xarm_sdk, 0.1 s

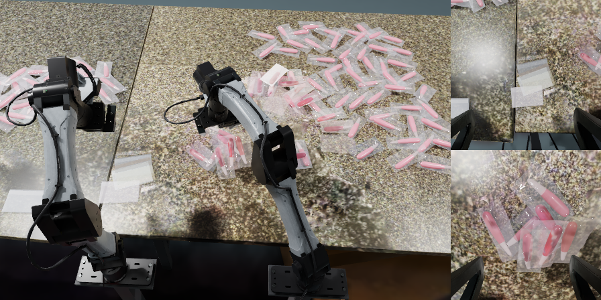R 413 12 131, 15 8 -99, 36 -93 -2, 84. L 278 312 305, 46 1 -89, 2 -100 0, 98. Camera -357 -56 1102, 58 3 -81, 5 -100 0
right.set_servo_cartesian([413.0, 11.7, 131.1, -178.7, -9.6, 21.0])
right.set_gripper_position(731)
left.set_servo_cartesian([278.0, 312.3, 304.7, -179.8, -27.1, 1.3])
left.set_gripper_position(850)

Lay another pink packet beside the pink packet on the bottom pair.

right.set_servo_cartesian([407.5, 47.7, 105.5, -182.1, -10.3, 31.4])
right.set_gripper_position(714)
left.set_servo_cartesian([278.1, 312.2, 305.0, -179.8, -27.2, 1.3])
